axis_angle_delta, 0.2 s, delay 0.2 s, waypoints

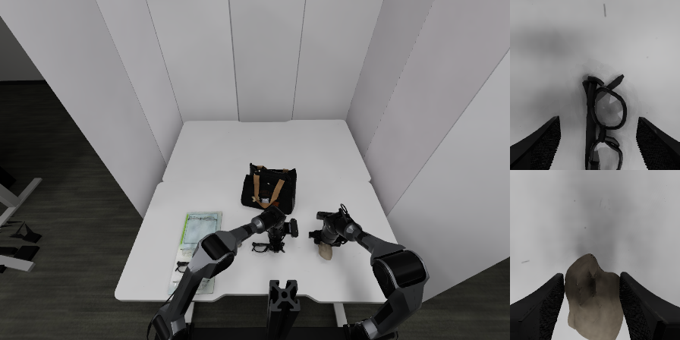R 312 -235 78, 14 -3 -99, -14 -99 1, 51. L 327 -37 51, 4 -5 -100, -100 0 -4, 70. Camera -126 27 973, 69 2 -72, 1 -100 -2

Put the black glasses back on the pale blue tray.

right position: 0.0 0.0 0.0; rotation: -0.46 -0.16 -0.87 0.7; gripper: 4.1
left position: -0.2 -0.1 -2.4; rotation: 0.62 0.64 0.45 2.0; gripper: 7.0
